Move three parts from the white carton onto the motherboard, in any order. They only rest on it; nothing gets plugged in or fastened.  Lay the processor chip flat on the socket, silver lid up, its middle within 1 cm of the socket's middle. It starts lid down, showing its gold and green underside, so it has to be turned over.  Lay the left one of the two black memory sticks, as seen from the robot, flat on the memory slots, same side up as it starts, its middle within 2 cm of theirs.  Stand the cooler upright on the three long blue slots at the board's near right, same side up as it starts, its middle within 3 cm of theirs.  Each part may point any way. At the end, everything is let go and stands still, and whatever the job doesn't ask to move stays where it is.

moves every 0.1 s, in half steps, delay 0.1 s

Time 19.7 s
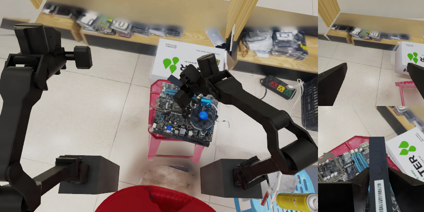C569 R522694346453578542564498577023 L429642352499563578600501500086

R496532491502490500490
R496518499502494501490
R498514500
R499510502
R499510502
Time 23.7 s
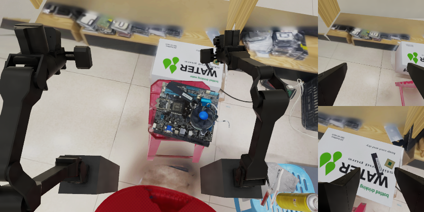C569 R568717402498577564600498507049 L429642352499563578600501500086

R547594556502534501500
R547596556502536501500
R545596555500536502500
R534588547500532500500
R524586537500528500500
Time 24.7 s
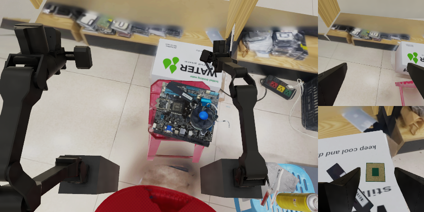C569 R583756420527576558592497461049 L429642352499563578600501500086

hold
hold
hold
R503508503
R504514509
R504522509
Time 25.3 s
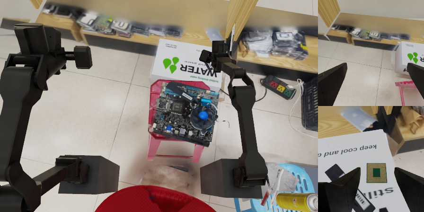C569 R583758421528576558591497460049 L429642352499563578600501500086

R504524507
R503524505
R501522504
R499516502
R500514500
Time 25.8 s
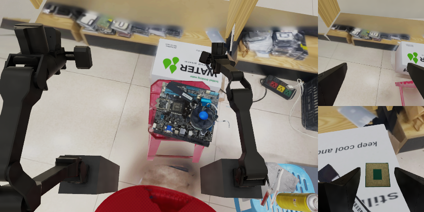C569 R583763422528576558591497459049 L429642352499563578600501500086

R500508498
hold
R500504498
hold
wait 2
R500500500500500500460
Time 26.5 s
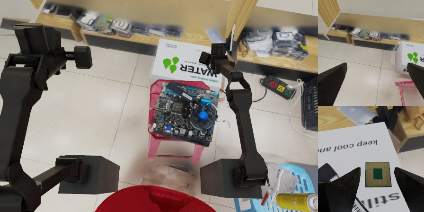C569 R583764422528576558591497459049 L429642352499563578600501500086

R500502500500500500460
R500502500500500500465
R500500500500500500468
R500500498500500500469
R500502500500500500469
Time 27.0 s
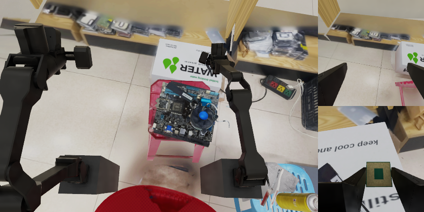C569 R583764422528576558591497459032 L429642352499563578600501500086

R500492498
R500480498
R500458492
R500434490500500502490
R493410479498502517490
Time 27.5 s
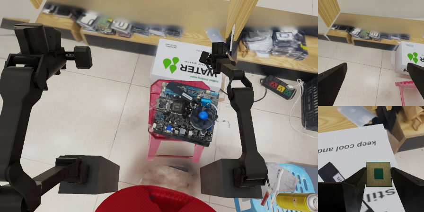C569 R583760421528577557591497459032 L429642352499563578600501500086

R488398470495502530490
R484390463493502539490
R486388462493502537490
R484388461493502537490
R483388459491504537490
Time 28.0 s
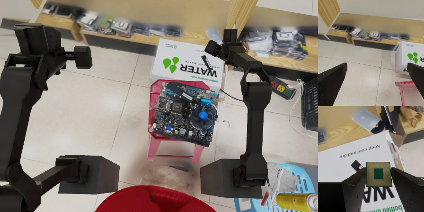C569 R580734413508585553588518457032 L429642352499563578600501500086

R483388459491504539490
R484388461493502539490
R483390459493502537490
R481390457493502537490
R476390452492504533490
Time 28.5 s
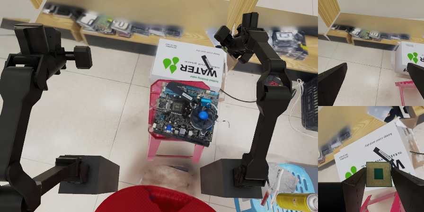C569 R576706404482587547576542451032 L429642352499563578600501500086

R472394447491504531490
R466400440491506523490 L505500497500502498500
R461408436491508515490 L511502493501504496500
R455418429492510510490 L525504483502508491500
R450428424493510512490 L535506475503512487500
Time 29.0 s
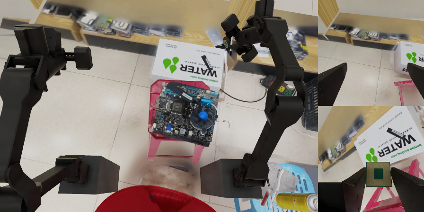C569 R567680390467585542563553443032 L430642351502563578600500498086

R444438417495510514490 L549506465504518483495
R441446414498512515490 L561510456503522479495
R434460409499512519490 L574512449504526474493
R432466410501514522490 L577514446503526472500
R430478410505516528490 L580514443503528472494
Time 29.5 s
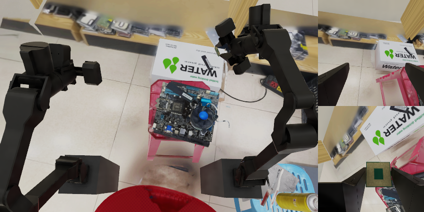C569 R552666369461581543550558436032 L444644340526558577597482481077

R428484411506516533490 L579512443505528470500
R428484411509516543490 L579514443505528470495
R426486411510516549490 L578512441505528472500
R429488413508514558490 L580512441503528472495
R431488414507510562490 L578512441503528472500
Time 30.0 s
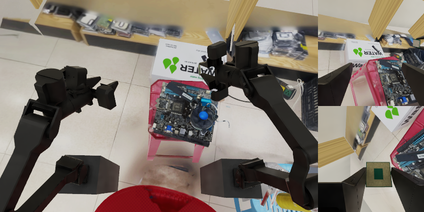C569 R534662347443561555517574435032 L463647326556544570582461458070

R434488420502502564490 L579512443505528470495
R434486420499496562490 L577510444505528470500
R437486421496488559490 L571510445503524472495
R434486418494480557490 L567510448504524476500
R442488424492478549490 L557508457505520480500
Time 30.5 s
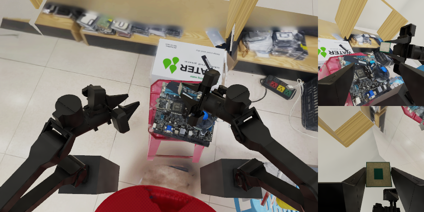C569 R517659327420525555478573435032 L482650312580525555558445440061

R444490425492476541490 L548506463503518481500
R454492441493482529490 L538506470500514485500
R464494453495488522490 L531508476501510489500
R478496470497494513490 L521504484502506493500
R487498481498496509490 L512504491501504496500
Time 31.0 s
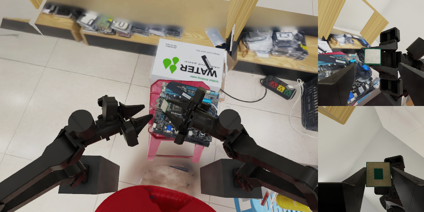C569 R504657312409503541469561427032 L492652304589512545542440432060

R494498493 L505500497
hold
hold
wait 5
L508504506500500500495
L517506512499502502495
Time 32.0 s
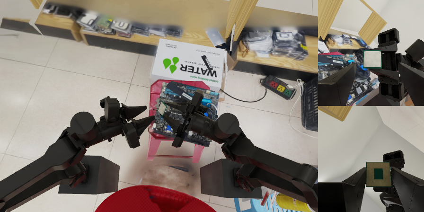C569 R503657310408500540468560427032 L494652303589511544541440432059

L527508518499502502494
L533506518
L529506515
L521502511
L515502509
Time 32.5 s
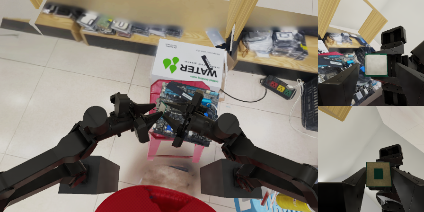C569 R503657310408500540468560427032 L500655307590513542541440432051

L512500505
L507498502500500500460
L502498501500500500460
L500498502500500500463
L500498500500502500469
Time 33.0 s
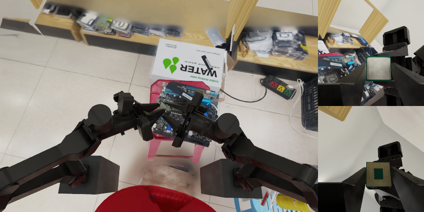C569 R503656310408500540468560426032 L502655308589513543542440432031

L501496498502502500469
L501496498502500500469
hold
hold
hold
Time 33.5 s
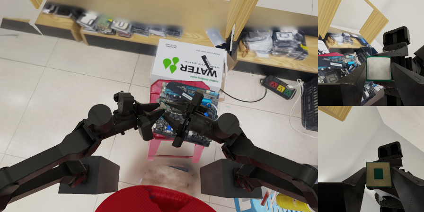C569 R503656310408500540468560426032 L502655308589513543542440432031

hold
R500500500500500500523
R500500500500500500523
R500500500500500500522
hold
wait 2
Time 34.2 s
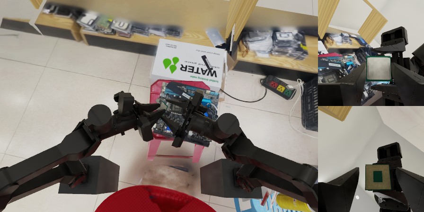C569 R503656310408500540468560426053 L502654308590513542541440431031

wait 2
R510506500
R519510501
R535514508500506500500
R547510515500510500500
R565496535502520500500 L503510505497500505490
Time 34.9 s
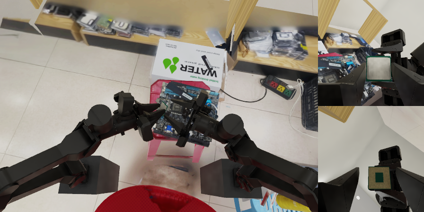C569 R508658312410500543466560428053 L502655308590513542541440432031

R574486549502528500500 L509518510497498511490
R587478561500538500500 L519534526496494526490
R596472569500542502500 L530550536495492536490
R600470572502544501500 L537572550494490551490
R600470572502544501500 L545584557492488560490
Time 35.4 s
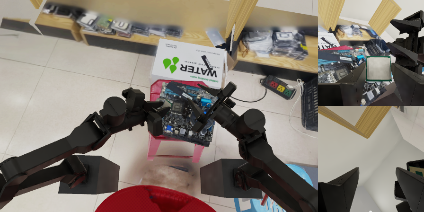C569 R530654326426499567446560441053 L507663314583533545556447436031

R600472570502542500500 L546592561491486564490
R600472570502540501500 L544594561491486564490
R590474564502536501500 L534592547490486560490
R583476558500534502500 L528588536491488554490
R566480547500528500500 L518572522494490543490
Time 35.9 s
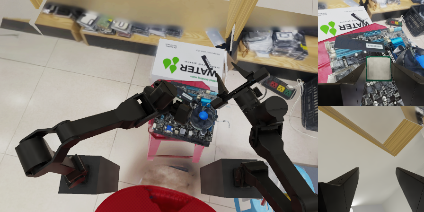C569 R554647343453497588429561464053 L517687326548573548582481446031

R553486538500524500500 L512560514496492534490
R533492525500514500500 L506540507498496523490
R522494515500510500500 L505524505497498513490
R510496506 L503510503500498506490
R502498501
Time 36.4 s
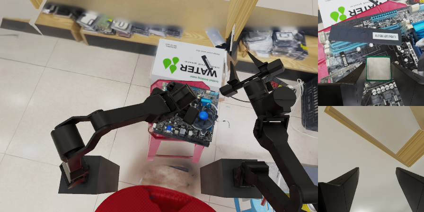C569 R565644350467497594424561476053 L520698329528584547587499450031

hold
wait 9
L500504500
L500508498
L499512496
L499514496
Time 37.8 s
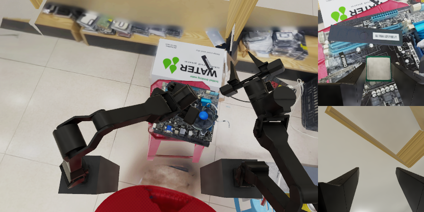C569 R565644350468497595424561476053 L520699329528583548587500450031

L499514496
L499510496
L500504498
L498504499
hold
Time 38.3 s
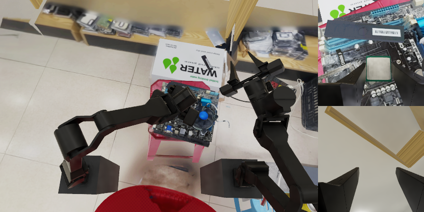C569 R565644350468498595424561476053 L520701328528584548587500450031

hold
hold
hold
L500500500500500500519
L500502500500500500519
L500500500500500500518
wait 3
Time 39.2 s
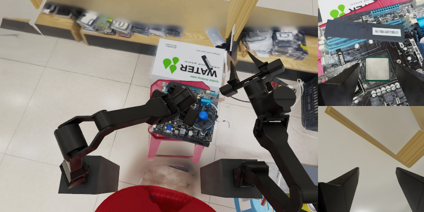C569 R565644350468498595424561476053 L520701328528583548587500450049

L500490500
L500480500
L494454500500500500505
L485434498500500498506
L457430492500500500509
L435432487500500500505
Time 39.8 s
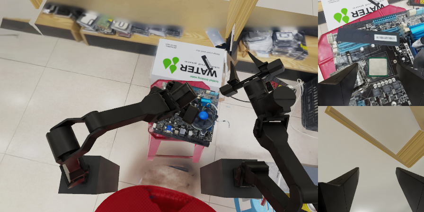C569 R565644350468498595424561476053 L517691328528583548587499451056

L424438484500500500508
L424438484500500500505
L435448487500500500506
L446460489
L467474492
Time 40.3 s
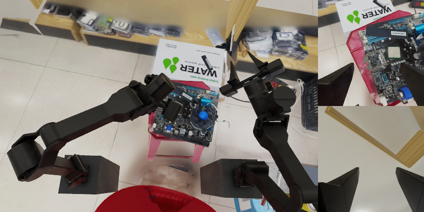C569 R565644350468498595424561476053 L500676325527583548587499451066

L478482495
L491492498
hold
hold
hold
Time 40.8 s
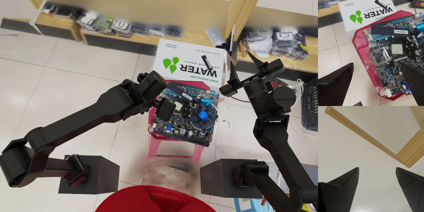C569 R565644350468498595424561476053 L496673324528583548587499451067

hold
hold
hold
hold
hold
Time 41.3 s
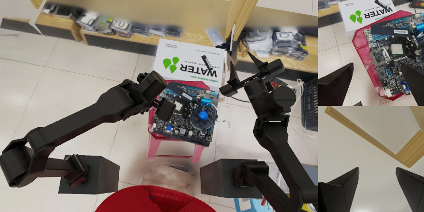C569 R565644350468498595424561476053 L496673324528583548587499451067

hold
hold
hold
hold
hold
